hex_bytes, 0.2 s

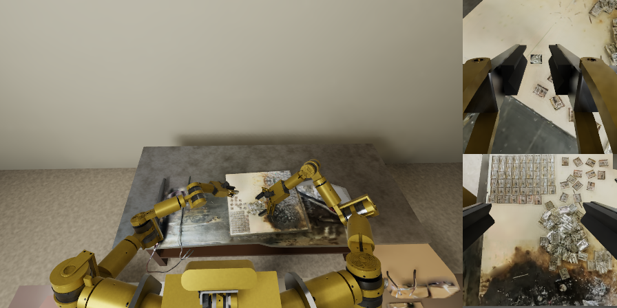R 154 1126 581, -53 85 -5, -9 0 100, 89. L 30 1177 720, 54 73 40, 60 -1 -80, 24. Camera 1255, 1 76 65, 100 -1 0

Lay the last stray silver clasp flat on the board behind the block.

8008008008008008000107D37AC67E7F76847ED490
